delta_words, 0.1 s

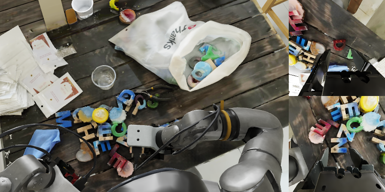R -5 681 84, -50 87 -2, 6 5 100, 52. L -199 641 -5, 8 99 -8, -64 -1 -77, 51. Camera 701, 0 95 32, 100 0 0

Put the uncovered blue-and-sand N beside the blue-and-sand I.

R right 1 down 5 tipaway 0 open 1 L right 0 tipaway 0
